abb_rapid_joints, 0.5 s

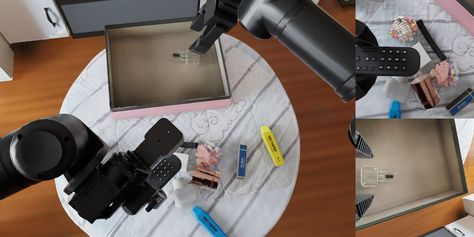R joints -71 -19 62 -59 -2 45 71, 623 -94 94, 11 40 -91, 96 -27 0, 55. L joints -66 43 -76 -121 132 69 67, 302 61 66, 14 -21 -97, -82 -57 1, 41. Camera 157 28 754, 38 -7 -92, -17 -99 0
T_ROB_R: MoveAbsJ [-71.2,-18.8,62.0,-59.1,-1.8,45.2,71.3], vmax, fine, tool0;
T_ROB_R: g_MoveTo 55.4;
T_ROB_L: MoveAbsJ [-66.3,43.4,-76.5,-121.1,132.3,68.8,66.7], vmax, fine, tool0;
T_ROB_L: g_MoveTo 41.5;

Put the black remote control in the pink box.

T_ROB_R: MoveAbsJ [-67.2,-27.1,60.8,-77.1,-2.8,55.9,70.4], vmax, fine, tool0;
T_ROB_R: g_MoveTo 55.7;
T_ROB_L: MoveAbsJ [-73.0,38.8,-75.6,-111.3,133.6,72.2,66.3], vmax, fine, tool0;
T_ROB_L: g_MoveTo 0.0;
